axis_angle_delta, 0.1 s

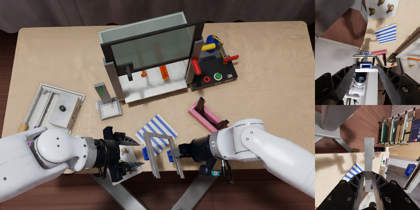R 304 -49 136, 1 74 -67, -1 67 74, 13. L 299 47 224, 4 -74 -67, 97 19 -15, 53. Camera 174 7 990, 32 -2 -95, -5 -100 0

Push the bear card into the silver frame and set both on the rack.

right position: 0.0 0.0 0.0; rotation: -0.86 -0.41 0.30 0.1; gripper: 0.0
left position: -0.1 -1.0 -0.9; rotation: 0.03 0.85 -0.52 0.3; gripper: 5.3
